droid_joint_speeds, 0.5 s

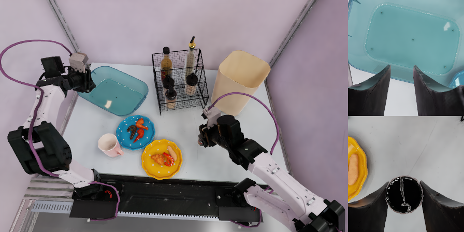R joints 34 53 38 -22 0 0, 234 -140 149, 66 46 -60, 57 -82 -1, 39. L joints 19 93 78 -28 25 21, 431 386 206, 78 -20 -59, -24 -97 1, 30. Camera -114 -8 864, 51 0 -86, 4 -100 2

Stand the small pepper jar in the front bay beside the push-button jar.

[-0.23, 0.77, 0.91, -0.18, -0.10, -0.08, 0.66, 0.00, 0.00, 0.00, 0.00, 0.00, 0.00, 0.66]
